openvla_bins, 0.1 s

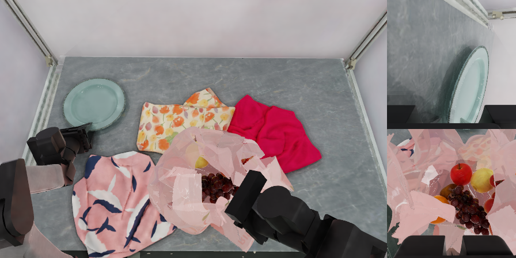R 110 202 594, -56 -1 83, 56 -74 37, 0. L -342 -2 865, -13 -50 86, -7 -86 -51, 28. Camera 801, 0 -43 -90

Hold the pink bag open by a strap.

128 128 128 128 128 128 0 128 128 128 128 128 128 97
